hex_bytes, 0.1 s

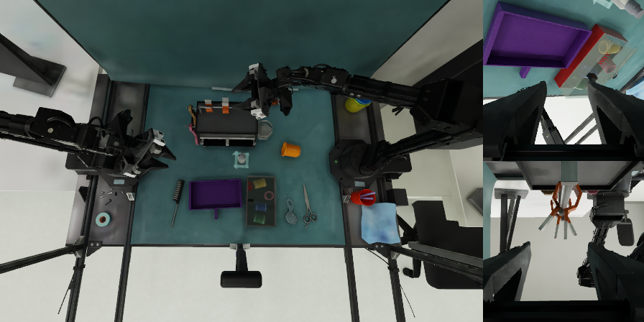R -12 527 308, -86 51 -2, 3 0 -100, 46. L -216 562 118, 58 81 -9, 72 -45 53, 34. Camera 783, 1 98 21, 100 -1 0

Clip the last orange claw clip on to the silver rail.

86E7C17788228738024E18008008008008008007EC
